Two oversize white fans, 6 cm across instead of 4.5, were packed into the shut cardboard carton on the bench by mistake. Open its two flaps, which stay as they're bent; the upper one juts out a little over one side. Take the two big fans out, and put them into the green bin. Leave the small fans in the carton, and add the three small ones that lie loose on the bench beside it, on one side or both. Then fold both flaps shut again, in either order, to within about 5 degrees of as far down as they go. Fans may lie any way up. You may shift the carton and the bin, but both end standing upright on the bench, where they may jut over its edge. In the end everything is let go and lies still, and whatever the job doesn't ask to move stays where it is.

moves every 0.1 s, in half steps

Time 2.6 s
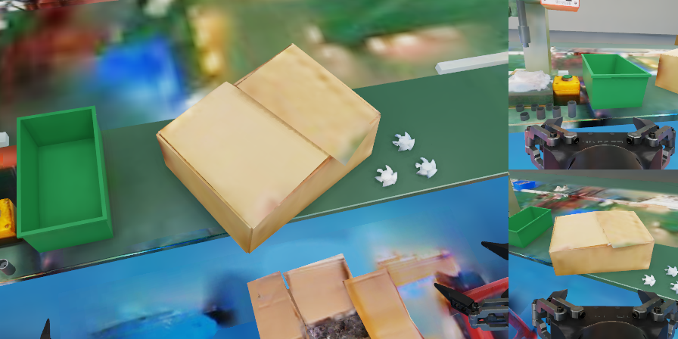C558 R584651308448556564579503561103e615622171 L419694295492533594599497510103e448665135

R492514518504502501500
R486530538509504505500
R469554566514504509500e518508531
R464572589517506512500e525516548
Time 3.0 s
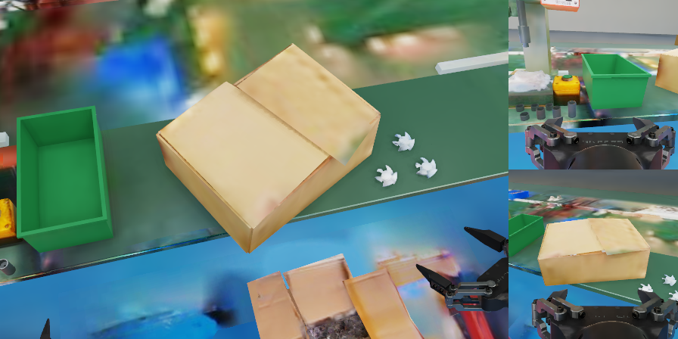C558 R580658319449548571581501558103e617625175 L419694295492533594599497510103e448665135

R458586594519508514460
R458586600521510513460
R456586601519508512460
R457586604519506512460
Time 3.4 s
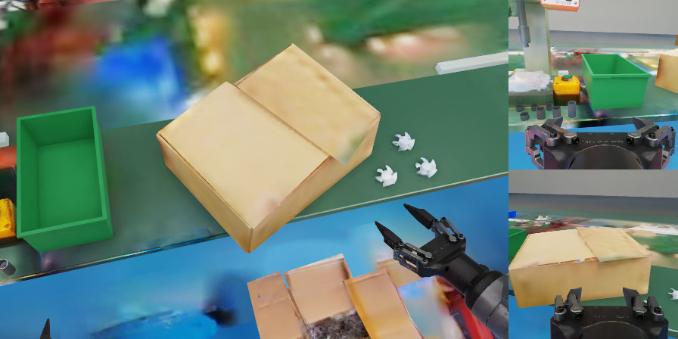C558 R571675339450532580585500553057e619636190 L419694295492533594599497510103e448665135

R463576597517508512460
R468568588515508511460
R475542566510504507465
R483526547503502503478
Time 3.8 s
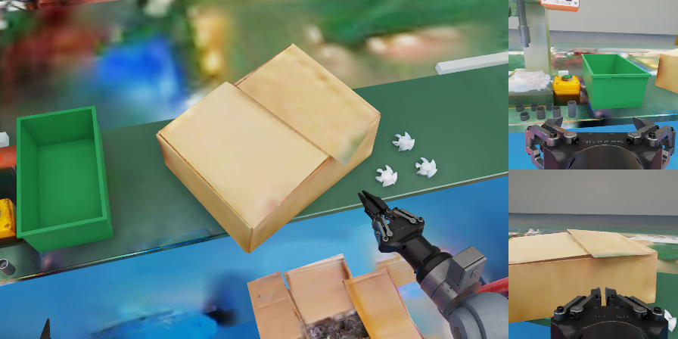C558 R565686355451521585587500550004e617648204 L419694295492533594599497510103e448665135

R494508525502502501493
R498502508
hold
hold
